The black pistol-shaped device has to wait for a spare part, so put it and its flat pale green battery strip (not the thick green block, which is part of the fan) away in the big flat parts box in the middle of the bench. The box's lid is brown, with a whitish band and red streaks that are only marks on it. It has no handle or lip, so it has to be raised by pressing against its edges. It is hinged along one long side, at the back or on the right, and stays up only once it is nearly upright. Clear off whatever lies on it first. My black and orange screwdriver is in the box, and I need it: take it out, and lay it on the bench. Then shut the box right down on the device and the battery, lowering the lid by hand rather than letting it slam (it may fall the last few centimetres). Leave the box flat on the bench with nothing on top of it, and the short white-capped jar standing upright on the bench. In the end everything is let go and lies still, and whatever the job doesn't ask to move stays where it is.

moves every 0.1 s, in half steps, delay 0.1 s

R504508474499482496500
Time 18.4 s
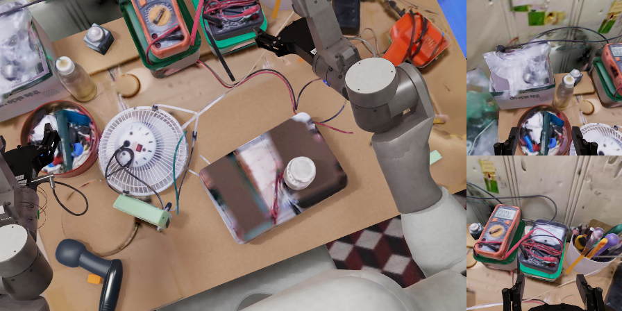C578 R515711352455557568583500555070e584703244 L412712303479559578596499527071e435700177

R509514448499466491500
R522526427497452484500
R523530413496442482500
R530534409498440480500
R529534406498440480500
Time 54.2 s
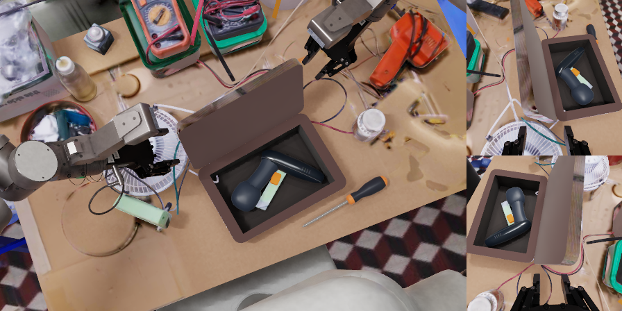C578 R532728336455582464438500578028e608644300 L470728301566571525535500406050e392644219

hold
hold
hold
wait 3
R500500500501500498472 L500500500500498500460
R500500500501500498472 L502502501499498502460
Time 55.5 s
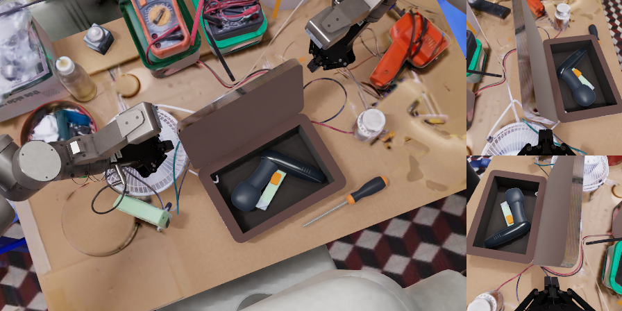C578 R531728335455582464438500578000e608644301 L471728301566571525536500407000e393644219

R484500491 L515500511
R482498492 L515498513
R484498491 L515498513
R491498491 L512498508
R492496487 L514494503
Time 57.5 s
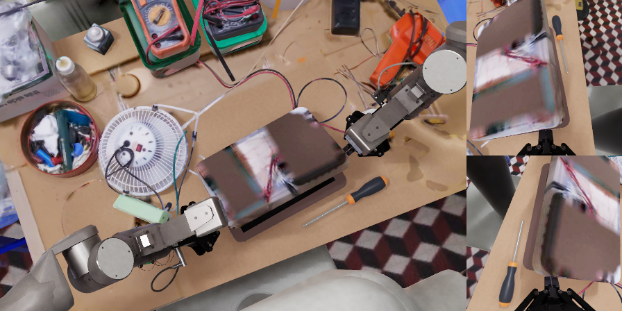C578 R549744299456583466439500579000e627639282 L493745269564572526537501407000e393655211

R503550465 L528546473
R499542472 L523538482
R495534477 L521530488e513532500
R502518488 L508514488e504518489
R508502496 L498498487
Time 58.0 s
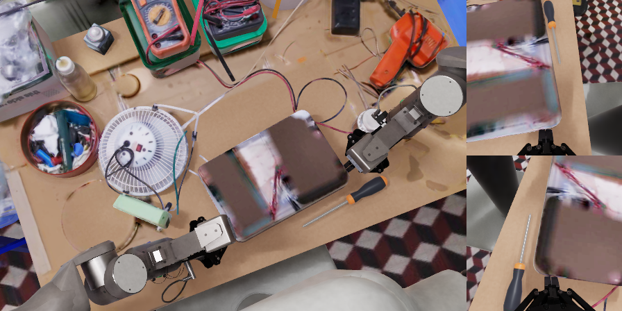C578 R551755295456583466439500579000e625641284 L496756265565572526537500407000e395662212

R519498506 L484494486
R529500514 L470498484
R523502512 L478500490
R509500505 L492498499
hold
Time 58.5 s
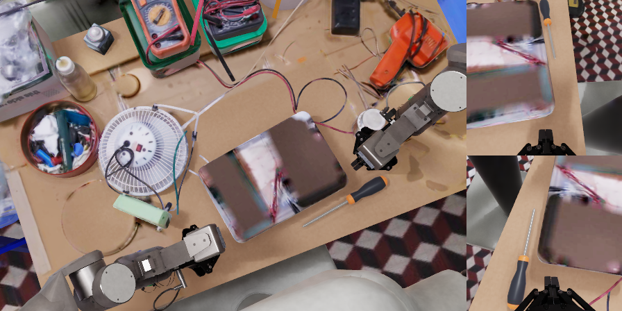C578 R555755296455582464438500578000e625640283 L492756261566571525536500407000e393660207

hold
R516466509500500500540 L485464493502500501540
R528430516500500500540 L471430486502500501540
R529416527502502501540 L465416486501500503540
R527418526502502501540 L466418489501500503540
R515452518504502501530 L480450496502500501530
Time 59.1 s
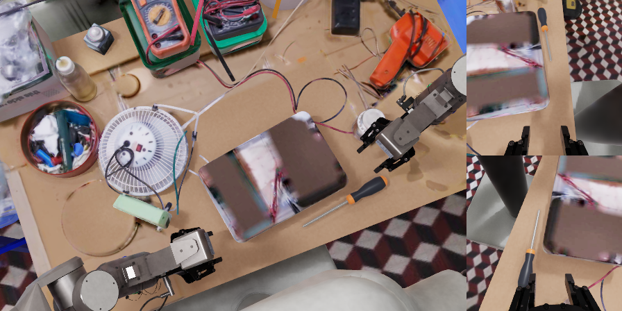C578 R560745298456582463437502578039e629637277 L488745258566571525536500407040e390653200

R503484511504500501518 L491482503502498501518
R500498500500500500506 L497498503500498500505
hold
hold
hold
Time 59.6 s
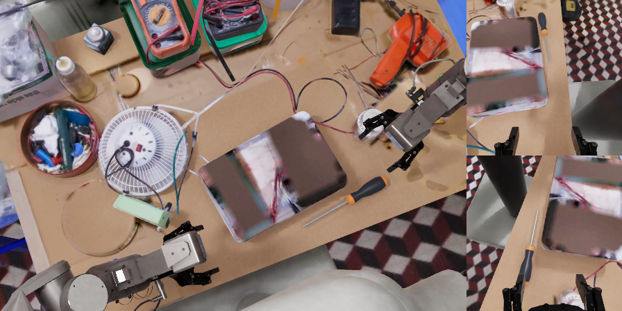C578 R562739300455582464438500578069e632636273 L486739257566571525536500407070e389649196

hold
hold
hold
hold
hold
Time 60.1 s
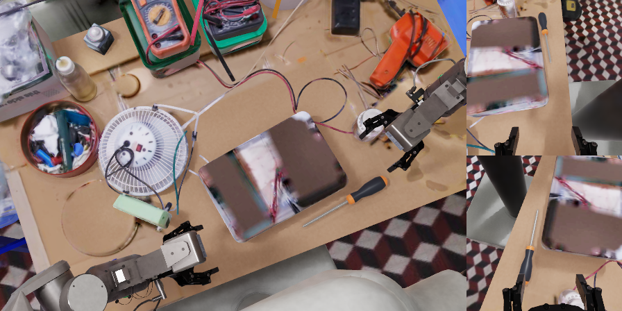C578 R562739300455582464438501579069e632636273 L486739258566571525536500407070e389649195

hold
hold
hold
hold
hold
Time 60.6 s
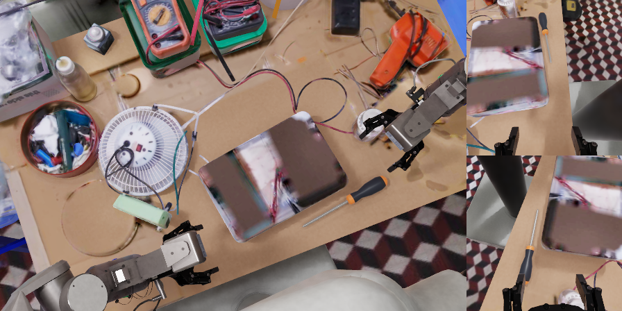C578 R562739300455582464438501579069e632636273 L486739258566571525536500407070e389649195

done
